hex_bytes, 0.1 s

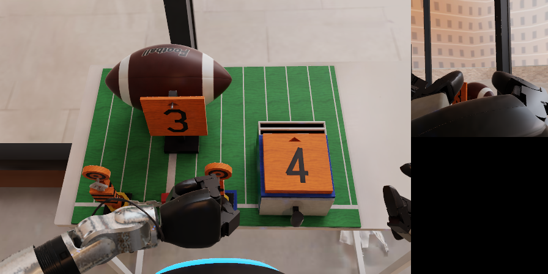R 243 543 250, -66 -40 63, 68 3 73, 36, tips -13 62 129, -14 106 126, -48 44 59. L -32 632 265, 13 63 76, 96 12 -27, 38, tips 11 63 125, 12 111 132, 47 44 55. Camera 757, -5 85 52, 100 5 0

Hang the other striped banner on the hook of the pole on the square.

8008008008008008009378008008008008008008008008008098207FF80080180CFFF800800800800800800800800800
